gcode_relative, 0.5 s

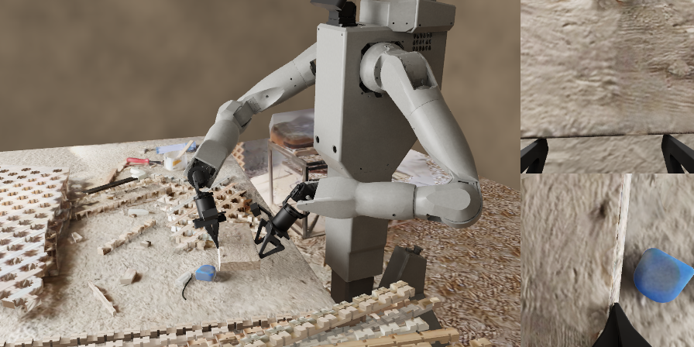R 577 153 90, -10 49 -87, 97 -15 -19, 0. L 453 189 73, 62 -16 -77, -28 -96 -2, 89. Base. Head 0 58. Camera 1050 1644 885, -36 -87 -34, -92 38 0

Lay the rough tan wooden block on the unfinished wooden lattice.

T1 G91 G1 X-9.8 Y-60.5 Z-1.1 A0.2 B0.6 C-6.0 S0.0
T2 G91 G1 X-5.4 Y-47.5 Z1.1 A-0.8 B0.2 C-6.3 S89.4
